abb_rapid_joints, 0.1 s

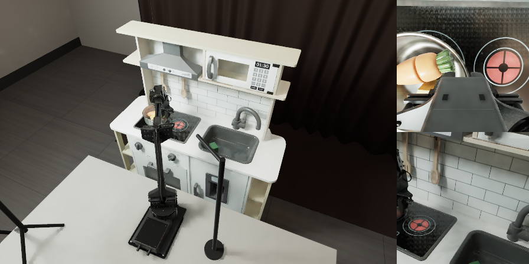R joints 27 24 -25 -5 83 29, 377 176 51, 16 -1 -99, -3 -100 1, 17. Camera -436 -312 818, 68 27 -68, 37 -93 0
MoveAbsJ [27.0,24.4,-24.9,-5.0,82.6,28.9], vmax, fine, tool0;
g_MoveTo 17.3;

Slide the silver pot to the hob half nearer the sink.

MoveAbsJ [24.6,22.5,-22.1,-3.9,81.4,26.9], vmax, fine, tool0;
g_MoveTo 18.0;
